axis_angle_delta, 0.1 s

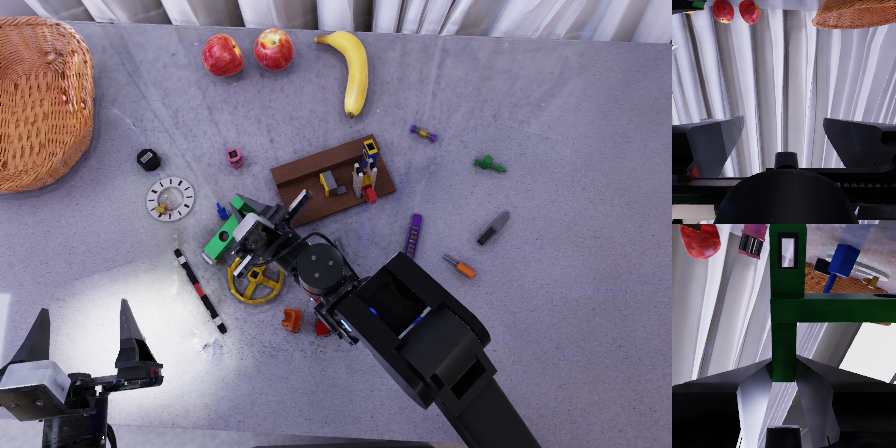R 435 137 96, 71 70 2, -66 67 -33, 16. L 243 271 248, 100 9 -2, -9 100 0, 84. Camera 156 -5 766, 34 -1 -94, -3 -100 0

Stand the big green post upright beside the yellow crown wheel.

right position: 0.0 -0.2 -0.4; rotation: -0.56 0.79 -0.24 0.6; gripper: 0.0
left position: 0.0 0.0 0.0
